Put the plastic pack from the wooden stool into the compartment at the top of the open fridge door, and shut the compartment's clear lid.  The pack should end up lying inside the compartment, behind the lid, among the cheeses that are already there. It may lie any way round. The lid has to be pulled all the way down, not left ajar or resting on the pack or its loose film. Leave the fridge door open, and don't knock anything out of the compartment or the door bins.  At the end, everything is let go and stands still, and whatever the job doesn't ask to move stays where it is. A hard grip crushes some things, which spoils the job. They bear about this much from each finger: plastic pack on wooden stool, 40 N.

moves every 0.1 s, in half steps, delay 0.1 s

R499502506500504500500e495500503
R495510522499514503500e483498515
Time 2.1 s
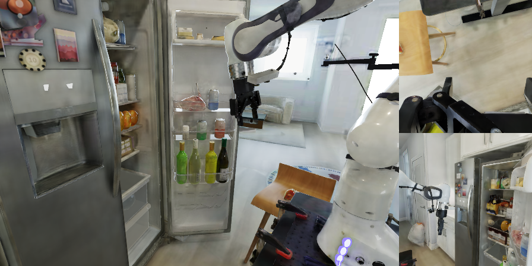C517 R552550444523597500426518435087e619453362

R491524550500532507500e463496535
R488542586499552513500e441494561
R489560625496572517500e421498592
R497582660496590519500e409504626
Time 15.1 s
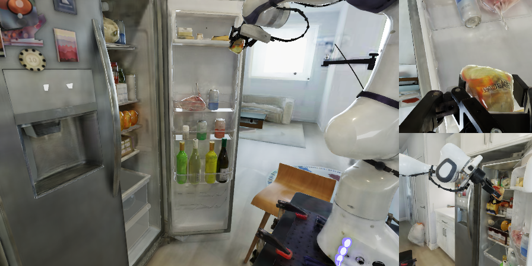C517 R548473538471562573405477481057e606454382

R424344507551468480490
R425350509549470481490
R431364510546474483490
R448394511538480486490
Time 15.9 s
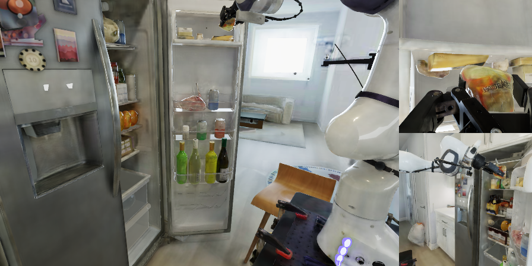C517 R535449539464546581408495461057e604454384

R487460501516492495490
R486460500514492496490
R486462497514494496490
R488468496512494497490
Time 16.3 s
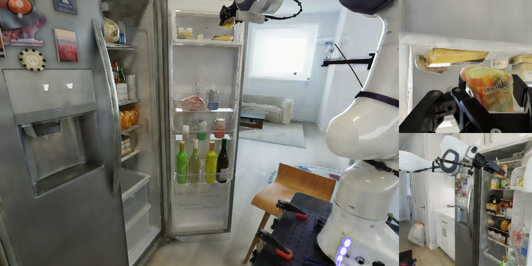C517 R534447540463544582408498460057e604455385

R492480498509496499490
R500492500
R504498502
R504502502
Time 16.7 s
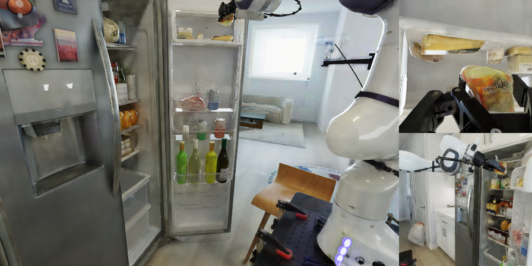C517 R533443539462540583409501458057e604455385

R503502501
hold
hold
hold
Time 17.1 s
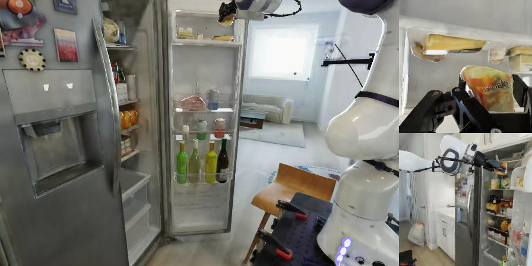C517 R533443540462540583409501458057e604455386

R490504525504500502490
R480508555510502505490
R480508558510502505490
R475510577513502506490
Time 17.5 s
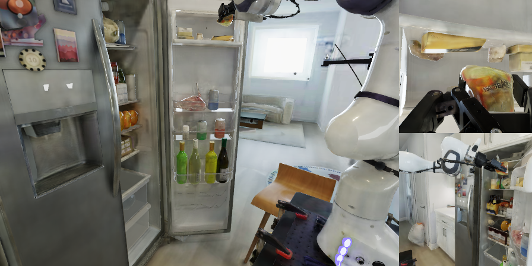C517 R532444542461537584409501458057e604455388

R470506585514504508490
R474500571511504507490
R466500578513504509490
R461498584514502510490
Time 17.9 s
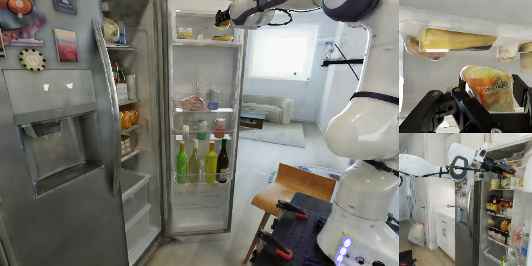C517 R530446553461531587409501459057e602459398

R464496570513502509490
R464502574511502507490
R462504578511504507490
R462506578510504505490
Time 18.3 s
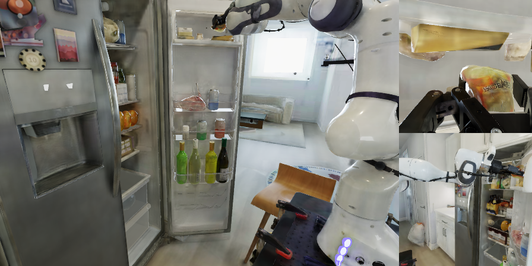C517 R527448563460525588409501459057e600464408

R461508577508502505490
R461510574507502503490
R466508566
R470504550
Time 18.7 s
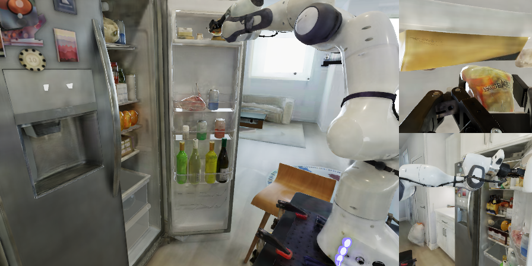C517 R524450573460522589409499459057e596471418

R473506540
R474508530
R475508525
R477508519501502494490
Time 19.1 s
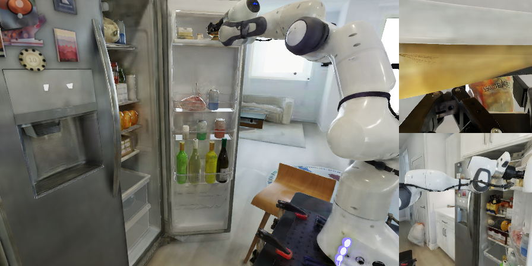C517 R522452579460520589409498459057e593478425

R479510516500502493490
R481512512500502493490
R482514509500502493490
R482516509500502493490
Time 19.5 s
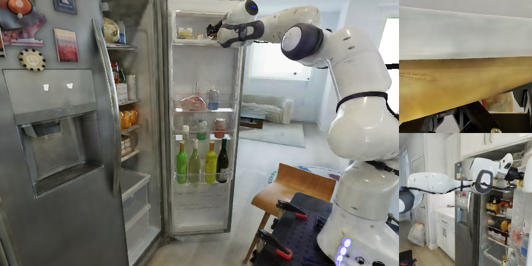C517 R521454582460519589409497460057e592482428

R482512504500502493518
R482508502500502493518
R483504499500500493518
R483504496500500493512
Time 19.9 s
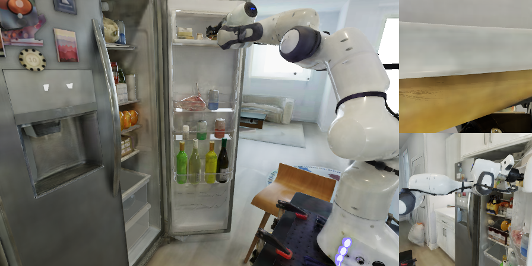C517 R521455583460519590409497460067e592483429

R483506496500500493500
R485508498499502494500
R490506499
R496504500
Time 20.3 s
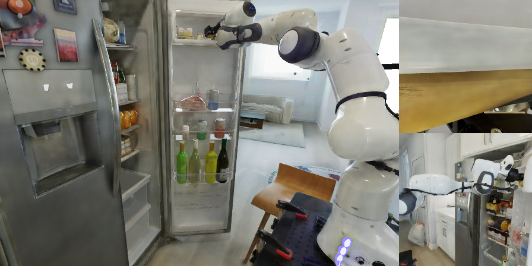C517 R519455582460520590409500459075e591484429

hold
R506500501
R506500501
hold
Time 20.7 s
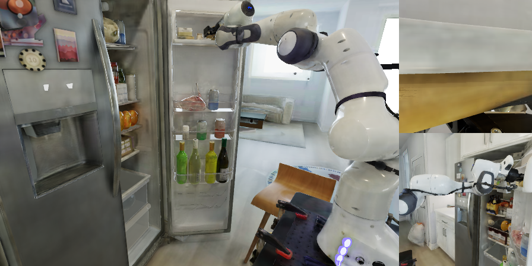C517 R519456582461521590408501460075e590484429

hold
hold
hold
hold
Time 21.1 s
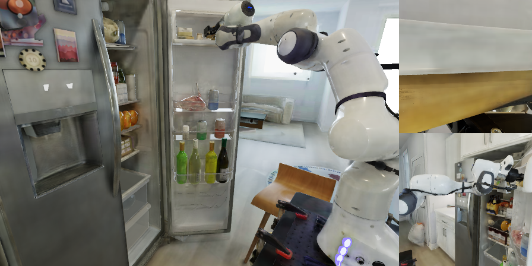C517 R519456582461521590408500460075e590483429

R509494478
R519486455
R529476430500498500512
R541472411499498498512
R548472396497500499511
R549476386494500501500
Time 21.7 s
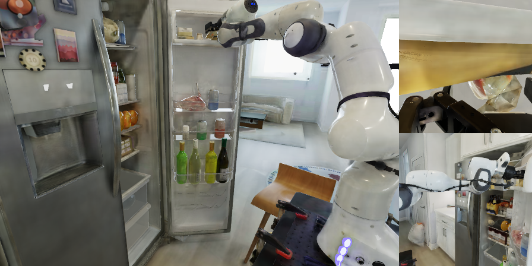C517 R522451577461519590408500461087e593477423

R541486392494500501500
R540484402489502516500
R539480412484504531500
R535476428482506542500
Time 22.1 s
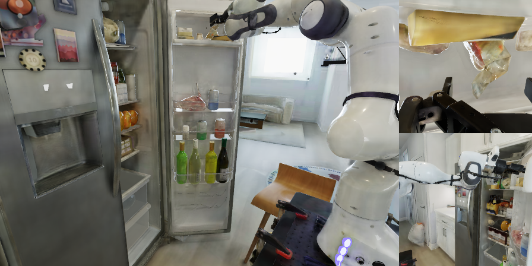C517 R527444567462519591408495462087e598467412

R531474440481508545500
R527474450480508548500
R527474457481510549500
R528472466480510550500
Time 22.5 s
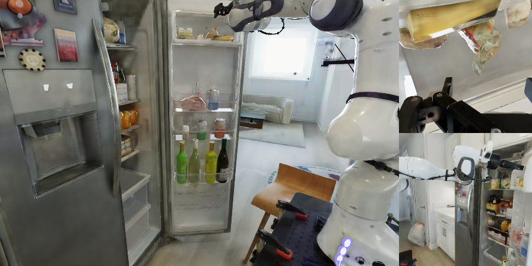C517 R531438561462518591410471468087e600462405

R529470470480510550500
R515470490480510548500
R506470510479510546500
R492478529485506533500
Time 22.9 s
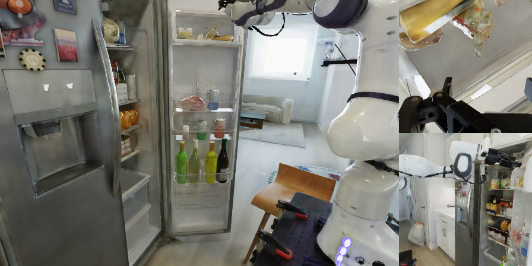C517 R536432559463516591419447477087e601461403

R482486539491502520500
R475494546497500511500
R475498546499498506500
R476498541
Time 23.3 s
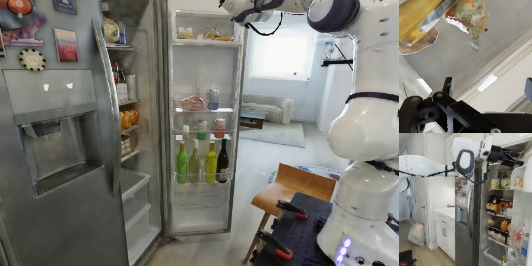C517 R535430563464518591424438482087e599463407

R481494533
R484492527
R484492524
R483494522
